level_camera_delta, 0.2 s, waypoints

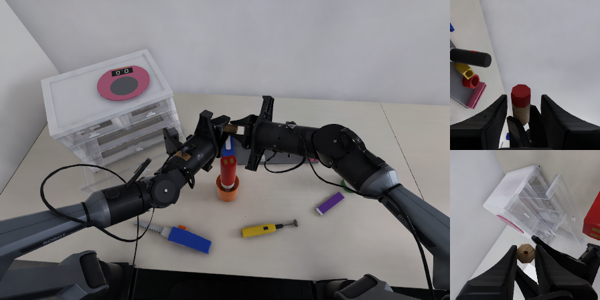R 27 417 318, -73 45 51, -24 53 -82, 20. L -1 417 324, 54 22 81, 4 -97 23, 39. Camera 709, 1 85 53, 100 -1 0

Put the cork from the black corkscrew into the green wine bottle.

R500497498501500500480 L497501503500499500501
